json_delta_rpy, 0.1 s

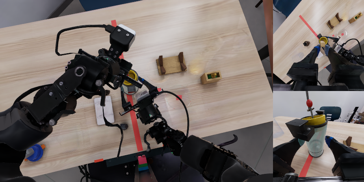R 329 -6 77, 95 30 -13, 30 -95 0, 60. L 334 14 256, 35 -31 -88, -67 -74 -1, 13. Camera 148 15 779, 21 -5 -98, -21 -98 1

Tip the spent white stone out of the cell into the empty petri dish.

{"right": {"grip": 0.21}, "left": {"position": {"x": -0.7, "y": -0.6, "z": 0.0}, "grip": 0.00}}
